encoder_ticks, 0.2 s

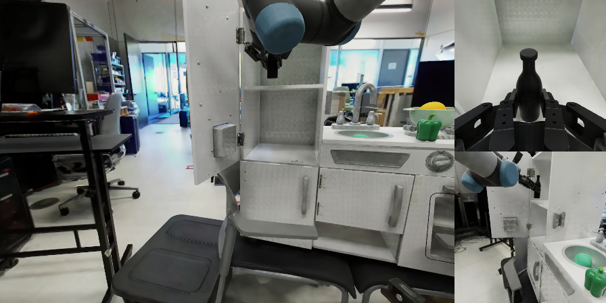R joints -176 -53 77 -166 -126 25, 830 54 223, 68 -54 -50, -62 -79 0, 28. Camera 204 405 133, 92 -30 -25, -31 -95 -2
51,1443,2927,157,615,2327,28

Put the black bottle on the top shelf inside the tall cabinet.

39,1471,2887,166,625,2318,0
